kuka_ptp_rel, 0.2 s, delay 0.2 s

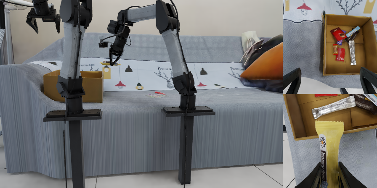R joints 42 110 109 -73 -14 -38, 290 81 196, 5 37 -93, 99 -14 -1, 26. L joints 49 77 105 -88 28 38, 231 373 348, 64 2 -77, 5 -100 2, 90. Camera -790 80 226, 97 -14 -18, -14 -99 0

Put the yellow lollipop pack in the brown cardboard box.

R: PTP_REL {A1 1.76, A2 3.15, A3 3.56, A4 0.07, A5 0.82, A6 1.97}
R: GRIP(21.5)
L: GRIP(90.1)
